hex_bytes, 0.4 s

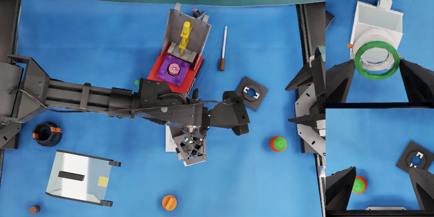R 272 564 140, -50 86 0, 1 1 100, 59. L 55 680 92, -2 100 0, 26 0 -97, 49. Camera 790, 1 97 22, 100 -1 0

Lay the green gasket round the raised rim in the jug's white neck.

8008008008008008002188087F8835800800800E59
